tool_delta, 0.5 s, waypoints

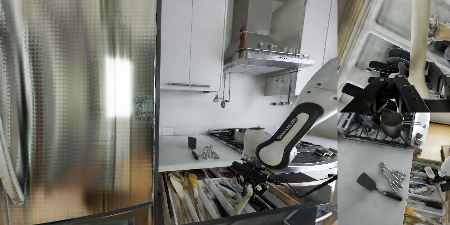R 419 456 540, -1 100 1, -60 -1 80, 36. Camera 380, 0 9 100, 100 -3 0

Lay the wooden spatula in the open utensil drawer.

R499503516502500499520
